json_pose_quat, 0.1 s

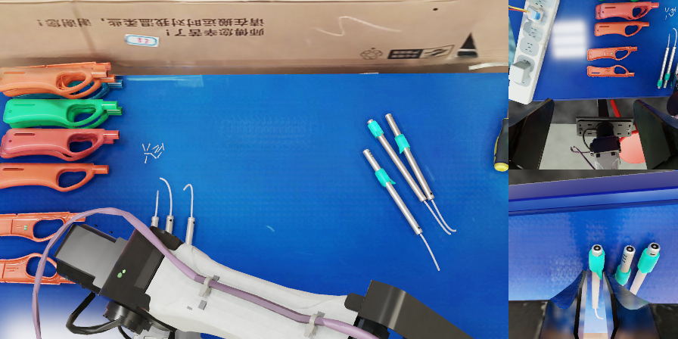R 202 86 13, 0 -2 -100, 4 100 -2, 17. L 273 356 317, 46 1 -89, 1 -100 0, 87. Camera 52 -9 817, 36 2 -93, 5 -100 0
{"right": {"position": [0.202, 0.086, 0.013], "rotation": [0.001, 0.018, 1.000, -0.008], "gripper": 0.017}, "left": {"position": [0.273, 0.356, 0.317], "rotation": [0.002, -0.971, -0.003, -0.238], "gripper": 0.087}}

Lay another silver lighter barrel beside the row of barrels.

{"right": {"position": [0.209, 0.089, 0.058], "rotation": [0.021, 0.046, 0.998, 0.049]}, "left": {"position": [0.273, 0.355, 0.317]}}
